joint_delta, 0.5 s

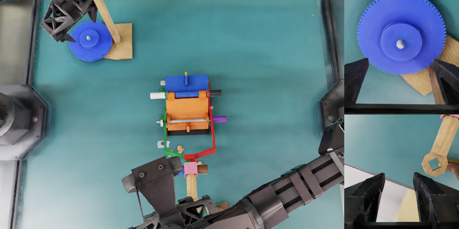R joints 28 39 -44 -9 94 94, -219 24 185, 13 13 -98, 38 -92 -8, 31. L joints 49 0 35 4 55 -89, 241 263 88, 2 1 -100, 73 -68 0, 68. Camera -156 -7 792, 22 4 -97, 0 -100 -5

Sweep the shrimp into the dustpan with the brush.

R618514541359529675499
